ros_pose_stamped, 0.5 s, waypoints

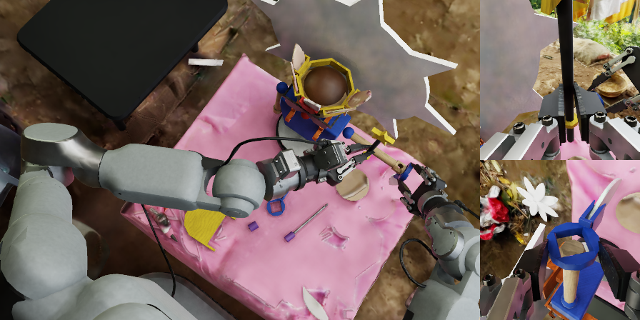R 599 -123 177, 45 50 -74, -84 -3 -53, 46. L 539 -24 305, 82 -47 -34, -50 -87 0, 9. Camera 158 -1 1275, 20 16 -97, 64 -77 0
right_pose: {position: {x: 0.5990, y: -0.1233, z: 0.1774}, orientation: {x: -0.718, y: 0.595, z: -0.014, w: 0.361}}
right_gripper: {position: 0.0460}
left_pose: {position: {x: 0.5388, y: -0.0238, z: 0.3047}, orientation: {x: 0.790, y: -0.211, z: 0.556, w: 0.148}}
left_gripper: {position: 0.0087}

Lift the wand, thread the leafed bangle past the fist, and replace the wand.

right_pose: {position: {x: 0.5980, y: -0.1116, z: 0.1772}, orientation: {x: -0.718, y: 0.595, z: -0.014, w: 0.361}}
right_gripper: {position: 0.0000}
left_pose: {position: {x: 0.5389, y: -0.0236, z: 0.3046}, orientation: {x: 0.790, y: -0.211, z: 0.556, w: 0.148}}
left_gripper: {position: 0.0000}
